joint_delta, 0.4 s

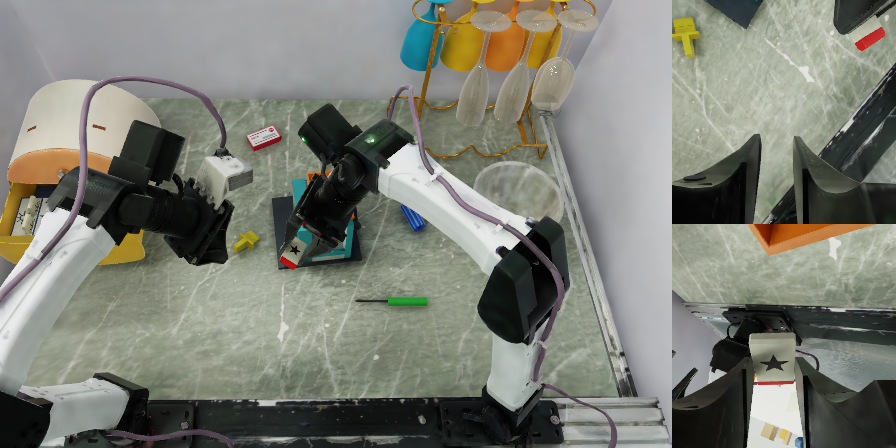R joints 43 108 103 -69 -21 69, 231 34 209, -4 45 -89, -40 -82 -40, 27. L joints -23 71 74 -64 24 18, 218 151 232, 26 -56 -79, -76 -62 19, 22. Camera -180 3 960, 52 -4 -85, -2 -100 3

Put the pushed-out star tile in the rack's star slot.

R571491531580588018473 L643601564406705408499
